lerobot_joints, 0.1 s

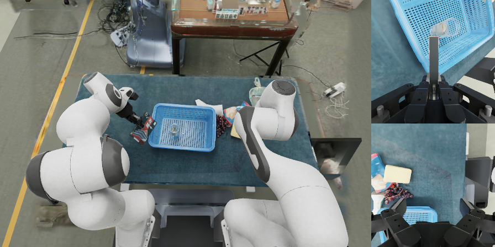R joints -1 -41 0 -153 1 113 45, 334 -254 323, 2 1 -100, -100 3 -2, 85. L joints 12 -6 1 -141 -28 116 11, 405 252 209, -15 -46 -88, -41 -78 48, 7. Camera -99 13 1192, 47 2 -88, 5 -100 1
{"right_j1.pos": -0.9, "right_j2.pos": -41.5, "right_j3.pos": -0.5, "right_j4.pos": -153.4, "right_j5.pos": 0.7, "right_j6.pos": 113.4, "right_j7.pos": 45.2, "right_grip.pos": 100, "left_j1.pos": 12.5, "left_j2.pos": -6.4, "left_j3.pos": 0.5, "left_j4.pos": -141.2, "left_j5.pos": -27.5, "left_j6.pos": 116.3, "left_j7.pos": 11.1, "left_grip.pos": 9}

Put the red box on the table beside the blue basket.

{"right_j1.pos": -0.9, "right_j2.pos": -41.5, "right_j3.pos": -0.5, "right_j4.pos": -153.4, "right_j5.pos": 0.7, "right_j6.pos": 113.4, "right_j7.pos": 45.2, "right_grip.pos": 100, "left_j1.pos": 19.0, "left_j2.pos": 6.5, "left_j3.pos": 8.0, "left_j4.pos": -132.9, "left_j5.pos": -34.7, "left_j6.pos": 106.5, "left_j7.pos": 18.4, "left_grip.pos": 0}
